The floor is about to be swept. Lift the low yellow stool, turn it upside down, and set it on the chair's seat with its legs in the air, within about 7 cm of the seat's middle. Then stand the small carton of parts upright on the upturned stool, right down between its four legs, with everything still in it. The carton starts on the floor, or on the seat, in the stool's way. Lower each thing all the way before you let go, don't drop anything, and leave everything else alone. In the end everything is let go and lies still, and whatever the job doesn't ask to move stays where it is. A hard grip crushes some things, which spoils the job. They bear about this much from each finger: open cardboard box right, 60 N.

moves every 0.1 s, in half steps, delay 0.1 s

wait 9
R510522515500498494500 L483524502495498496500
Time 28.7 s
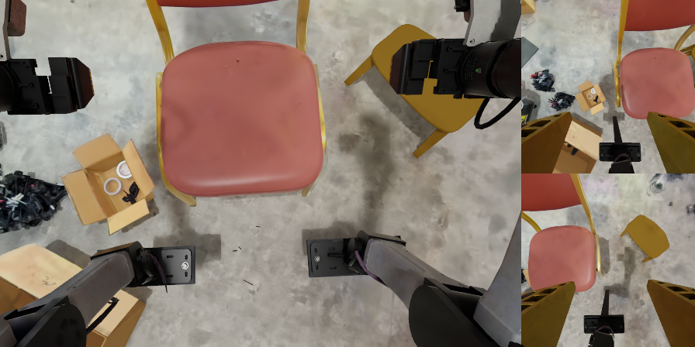C580 R565602308498587550600501502094 L427602302498588548600501502095

R520544532499496487500 L464548503488498492500
R531562546499494481500 L451568503482496489500
R526542540503494482500 L466550509488502491500
R529538545506494479500 L472550511492506492500
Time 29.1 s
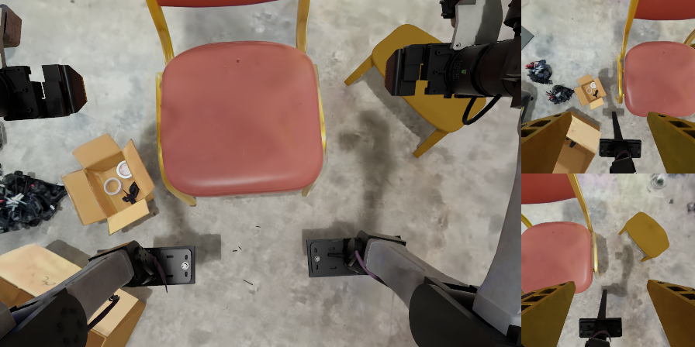C580 R567610311501588547600497504094 L421610301499591540600498507095

R532540548508492477500 L468550512494506490500
R536554551507492475500 L460564510491504487500
R530542541505492481500 L468550512493504488500
R529540545506492479500 L470550510495506488500
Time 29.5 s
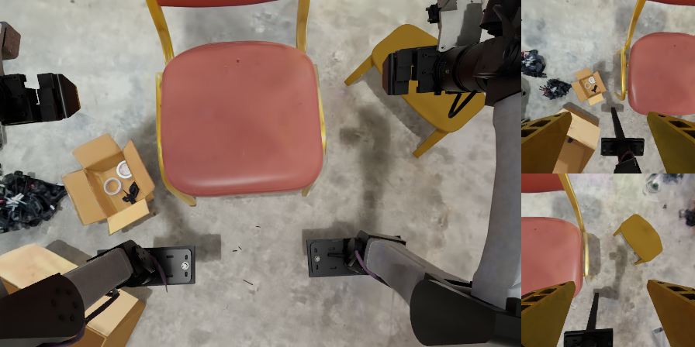C580 R570619317507588548599489507094 L414619301503594534599494509095

R532542548508492477500 L469552508495506486500
R536556551505492474500 L461564506494504484500
R530544541504494478500 L469552506495504486500
R531540544506494477500 L471552507495504486500
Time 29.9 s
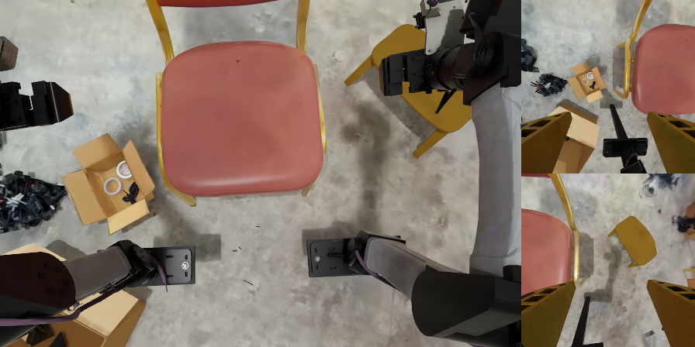C580 R574629322513587548598480510094 L408628301509596528599488511095

R533542544509494475500 L470554504497506487500
R537556547507492475500 L463568500495504482500
R529544539504494478500 L471556498496504484500
R530542541506494479500 L473554501498504485500
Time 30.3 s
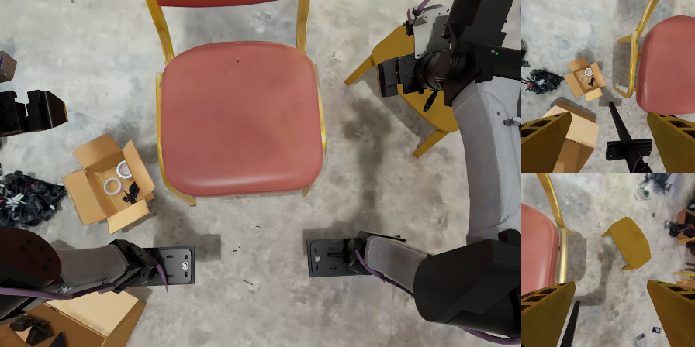C580 R578638327519585549595471513094 L401638300514596524598482513095

R534542543507494475500 L473554501500504485500
R537558546505492472500 L466568497497502481500
R530546535504494478500 L474556495498500483500
R532544536504494476500 L474556495498500483500
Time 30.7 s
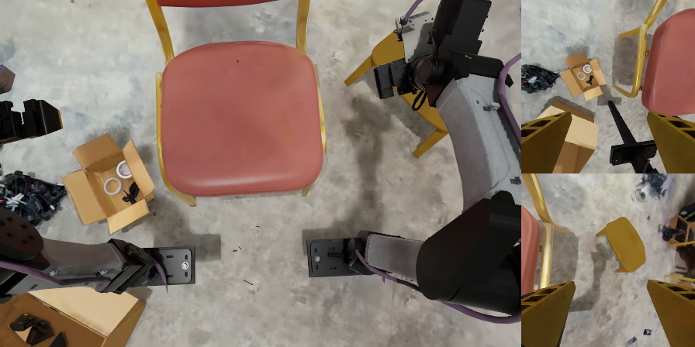C580 R582648332525583549591463516094 L395647299520596521596477515095

R534542541507494475500 L474554495500500484500
R538558544505494472500 L469568493499500481500
R531546531504494478500 L476554496500500484500
R533544532504496476500 L474552495502500484500
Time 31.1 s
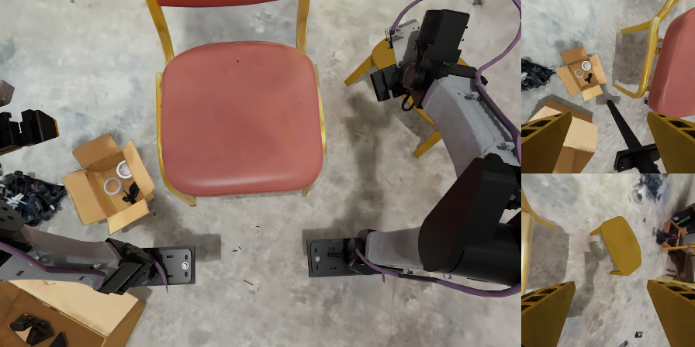C580 R585658336531581550587454519094 L388657298526595519594471518095

R536542537507494473500 L474552495504500485500
R541558538506494471500 L467566493505498483500
R532548525502496478500 L474550495504498485500
R534544526504496476500 L472548496506498487500
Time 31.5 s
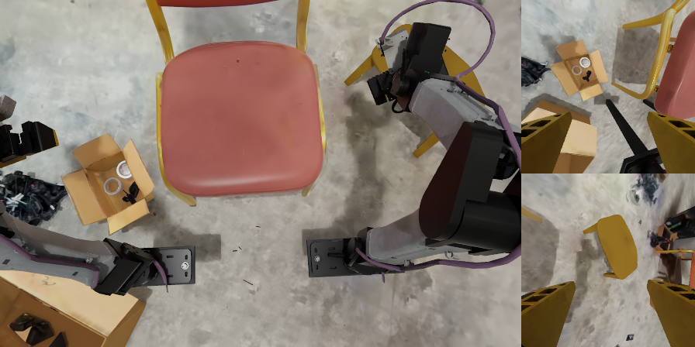C580 R588668339537578551581446522094 L383668295532593518591465521095

R539540533507496473500 L469548500508498488500
R541558532506496471500 L461560498508496486500
R533548522503496476500 L474548497506496487500
R534542520504496476500 L473548493508496488500
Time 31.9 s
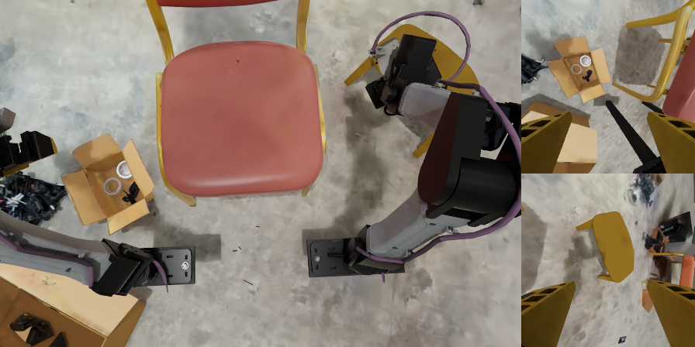C580 R592678343543574552575439525094 L378677293536591519589460524095

R536538527507496473500 L472550495509496488500
R540552528508496471500 L464562494510494486500
R531544515504496476500 L476552496508494488500
R532540513504496476500 L477552494508494488500
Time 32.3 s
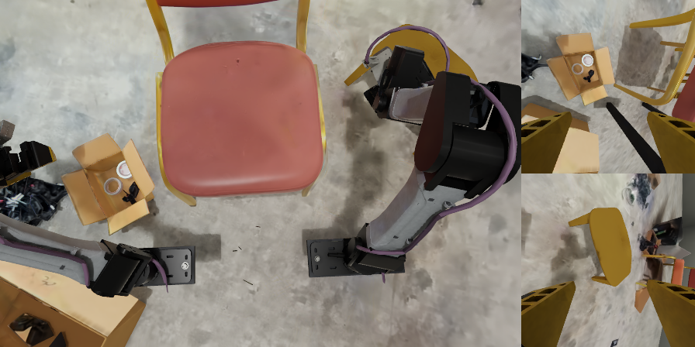C580 R596688345549569553567431527094 L372687290539590522586456527095

R534536520507496473500 L475552493509494488500
R537550523508496471500 L467564493512492487500
R531538515504496476500 L479552492509494488500
R534530520509496475500 L482552489509492488500
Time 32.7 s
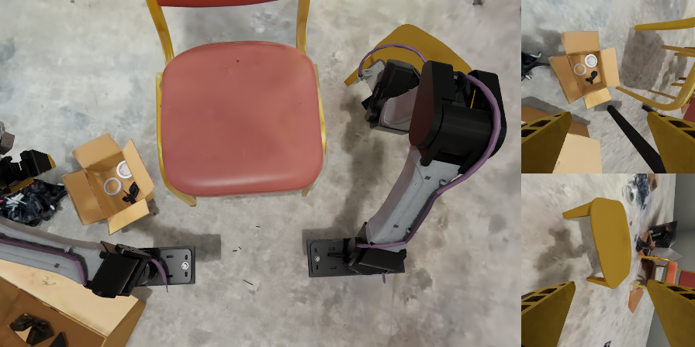C580 R599699345553565554560426531094 L367697287541588525583453530095

R538522529514496473500 L479552492511492491500
R540538528514496471500 L471566492513490489500
R530530519509496475500 L483552495511492489500
R529526516511496474500 L482554489511492491500
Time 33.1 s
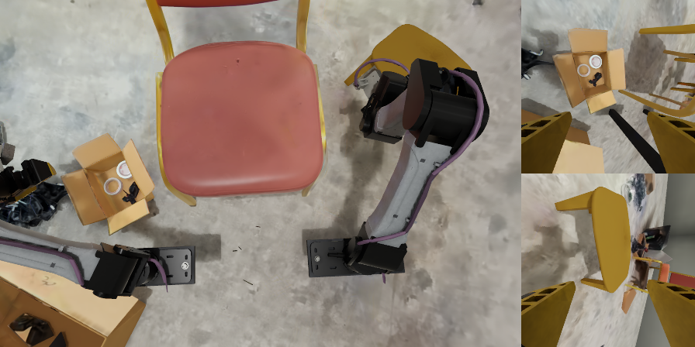C580 R602708345557559557551420532094 L362707284541586529580450533094

R532522521514496471500 L480554490513492491500
R535538522517494469500 L472566490514490494500
R528530510511496476500 L486554492513492491500
R528526505511496474500 L489556487513490491500
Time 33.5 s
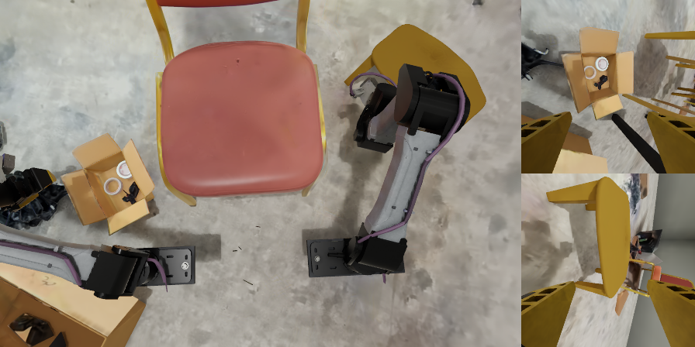C580 R605717346561551560541414531094 L356717281540585534578449536094

R526522509516496471500 L482556489514490494500
R526532511519494470500 L476564489516488496500
R521528500513496475500 L486554490514490495500
R516504500511498482500 L494546492512492495500
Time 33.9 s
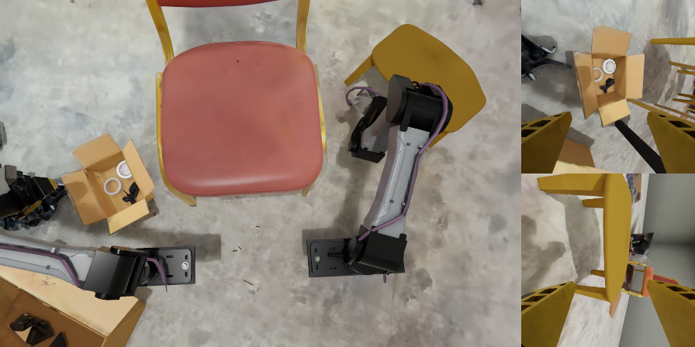C580 R607726346564542564531409529094 L352726278538584539576447539094

R514480510512500487500 L494538498512494495500
R512472516513500491500 L490536499511494497500
R509482511508502494500 L498532499512494495500
R507490504505502495500 L504528499510496494500
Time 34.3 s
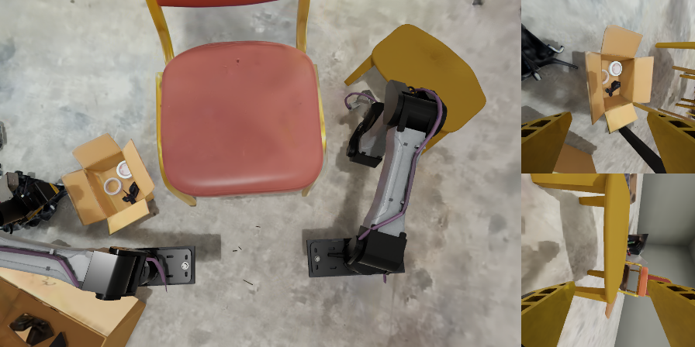C580 R608726346565537566526407527094 L349733276536583543575447540094

R507492504 L504522499510496494500
R506494502 L504520501510496494500
R505500497 L506518502510496494500
R504504495 L506518502510496494500
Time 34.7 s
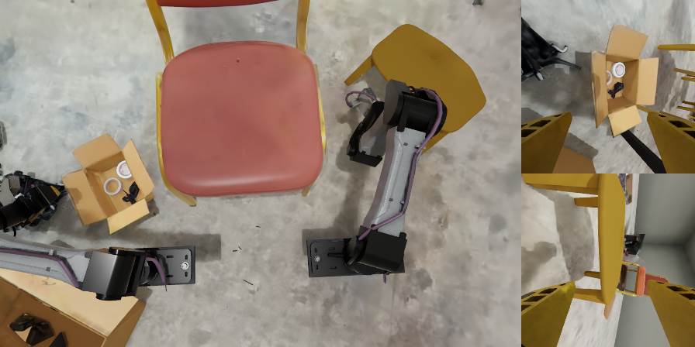C580 R609724347566534567524406524094 L347736275534583545575447541094

R502506494 L508518502508496492500
L508514502508498492500
L511508505508498492500
L517504505507500491500
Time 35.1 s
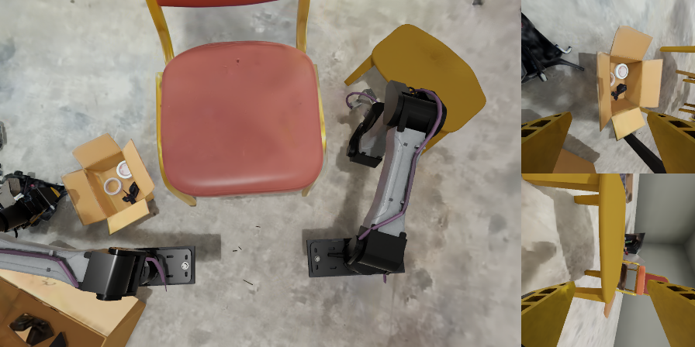C580 R609724347566534566524406524094 L346739274532583546575448542094

L519502505507500491500
L519502505507500491500
L519502505507500491500
L517502505507500491500
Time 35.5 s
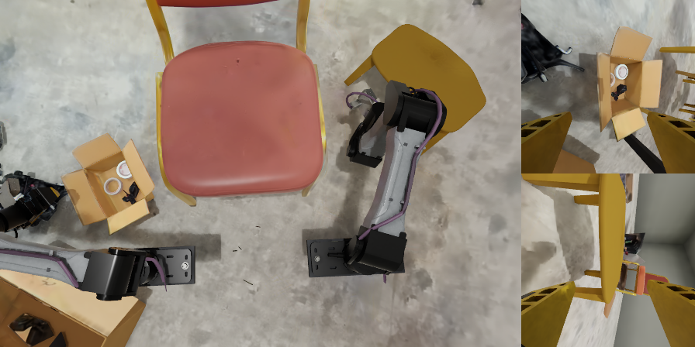C580 R609724347566534566524406524094 L346739274532583546575448541094

L516502502505500491500
L510500501502500494500
L504496499
L500496500
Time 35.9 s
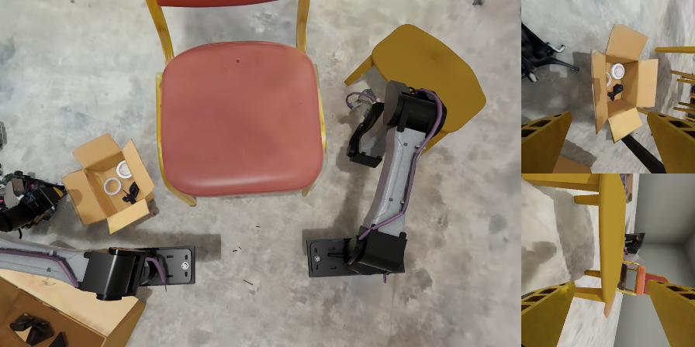C580 R609724347566534566524406524094 L348740275535580548572444540094

L498496499
L498496499
L498496499
L498496499
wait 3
L498496499
L496496501
L494496500
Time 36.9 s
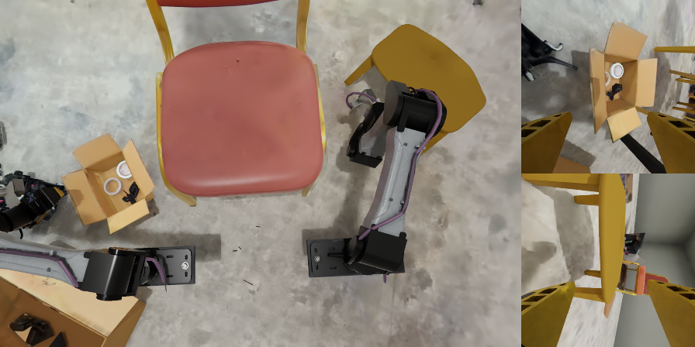C580 R609724347566534566524406524094 L349740275536580548572443540094

L494496500
L494496500
L494496500
L494496500
L494496500
R514512516503500497500 L499526504497502497500
R528524533508498492500 L505556505495504495500
R540532542511498489500 L511580505492506490500
R549536542512498485493 L550604506490506483495
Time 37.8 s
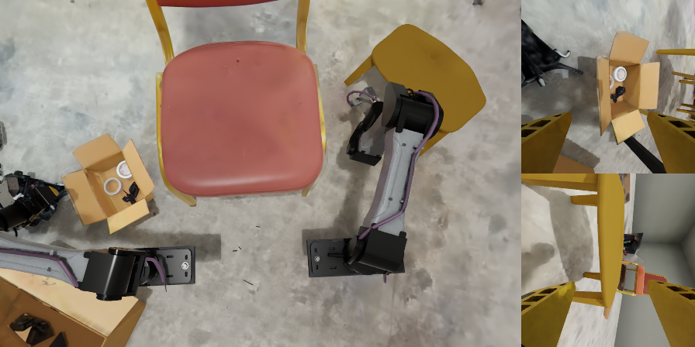C580 R612727350567531567523405521094 L343740276533581549574446539094

R551534547514498481493 L583610508488506476495
R544526545513496483500 L584592511489506478500
R545518548514496481490 L566578516492504485493
R548514551514496481490 L553570517494500490494
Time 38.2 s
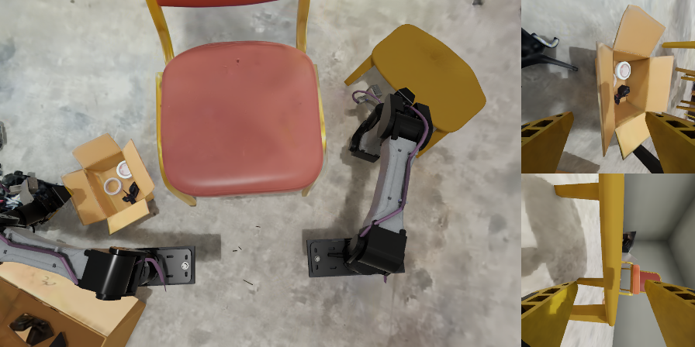C580 R620734357570519568515402513086 L350753278539580546572442539088

R548508551514496481483 L544562512495498495488
R542510543509496482487 L540560511495498495491
R529508529504496487477 L540552507495500495495
R521508522501496490483 L540550505496500493500
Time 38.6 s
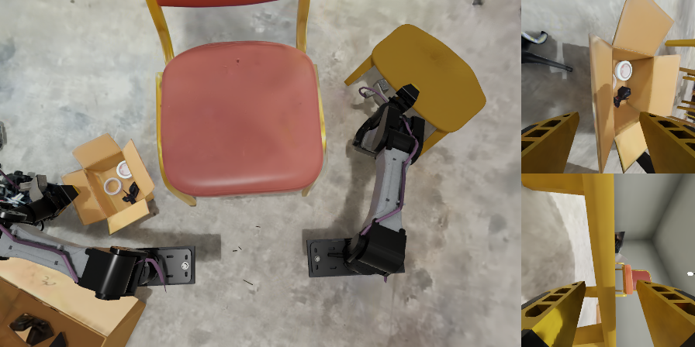C580 R628735364572504570505400501063 L353757280540580545572443539075

R510506515497496495492 L535542501498500493500
R507504512497496497500 L532538498498500493500
R504502509497496497460 L527532499497500495494
R504500507497496497460 L527532499497500495494
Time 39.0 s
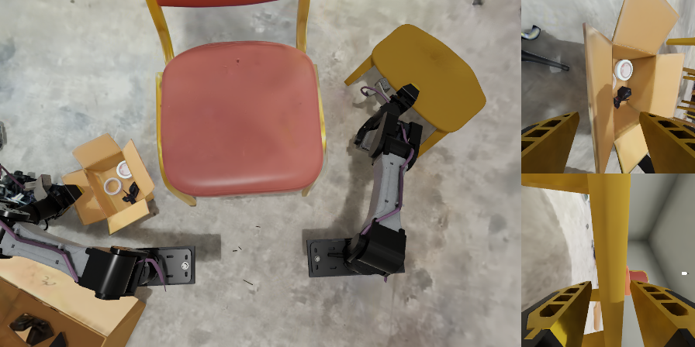C580 R630736366571501570502400500041 L354759281540580544572442539074

R503502505496498499469 L527530499497500495488
R501504504496498501484 L530530498498500493488
R501504504496498501484 L530528498498500493488
R501504504496498501484 L521520500497500495488
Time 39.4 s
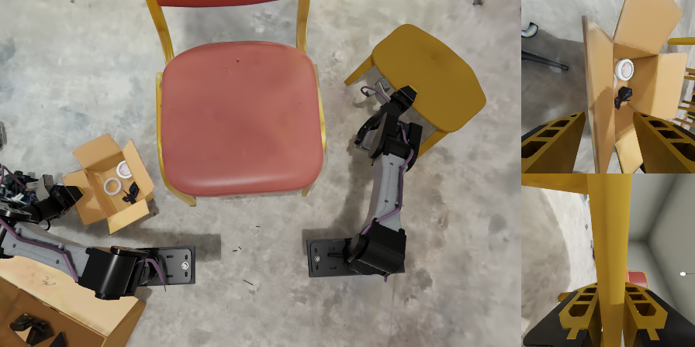C580 R630736366571501570501400500016 L356761280541580544571442540058

R501504504 L506508500499500498488
R501504504 L493498502499500502488
R501504504 L491496502501500502488
R501504504 L499496498500500500488
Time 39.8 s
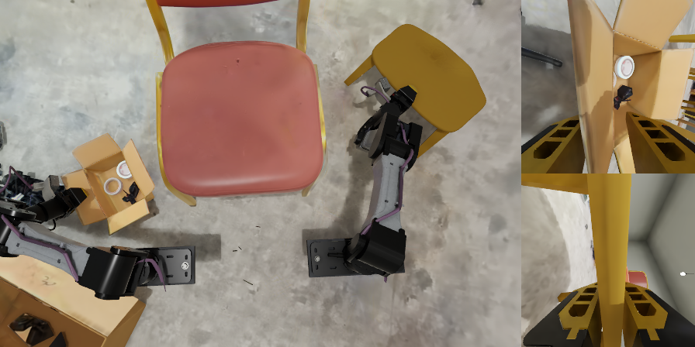C580 R630736366571501570501400500016 L358763281542580544570441540040

R501504504 L501498498500500500488
R501504504 L501496498500500500488
R501504504 L501498498500500500488
R501504504 L501496498500500500488
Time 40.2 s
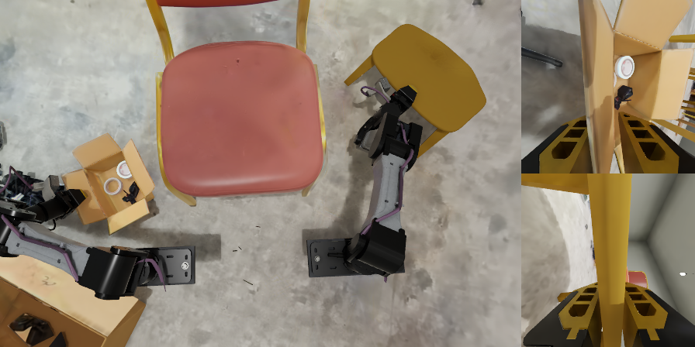C580 R630735366571500570501400500016 L358764281542580544570441540021

R501504504 L496496499500500500489
R501504504 L496496501500500500492
R501502504 L494494500
L490496499
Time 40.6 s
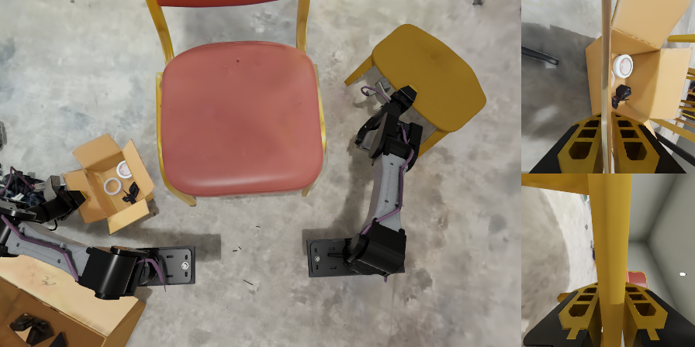C580 R631735366571500571501400500016 L359763281543579544569440540005

L488498499
L490498499
L490498499
R499490502 L504488501507496491495
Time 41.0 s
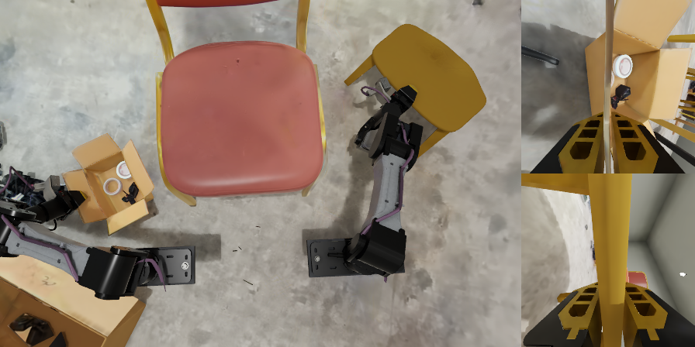C580 R631735366571500571501400500016 L359763280543579544569440540005

R499478502 L515476504514492479495
R499468502 L529458516521490468500
R494466498 L551448524529488456504
R492460498 L570434538531486446500
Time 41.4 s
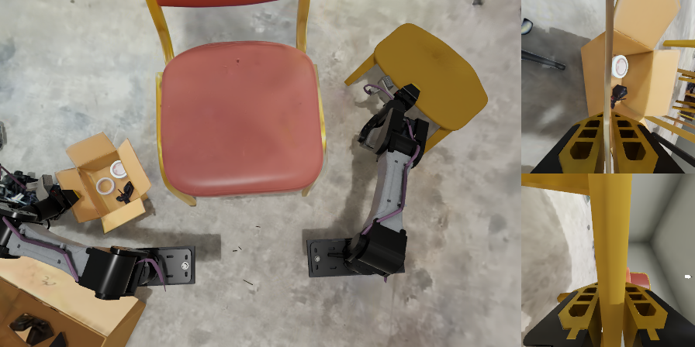C580 R632734367570505571504400503016 L356759281544577547567437540005

R495452496506502493490 L575424552534486445500
R494454498507504491490 L564436545529486454500
R496446501509504490490 L556430553531488457500
R498440501509504490490 L550422559530488458500
